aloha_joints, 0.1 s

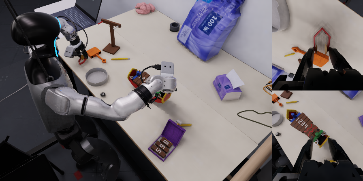R joints -72 -47 34 37 16 42 72, 409 -146 150, 34 57 -75, 84 -54 -2, 39. L joints -3 82 -3 22 49 -67 -35, 210 346 30, 22 -11 -97, -57 79 -22, 38. Camera -8 -657 851, 32 58 -75, 88 -48 0
[-0.050, 1.434, -0.053, 0.392, 0.861, -1.172, -0.609, 0.45, -1.254, -0.818, 0.586, 0.649, 0.277, 0.733, 1.258, 0.47]

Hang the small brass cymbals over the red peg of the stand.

[0.260, 1.359, 0.315, 0.415, 0.915, -1.125, -0.169, 0.27, -1.281, -0.739, 0.610, 0.774, 0.253, 0.570, 1.295, 0.47]
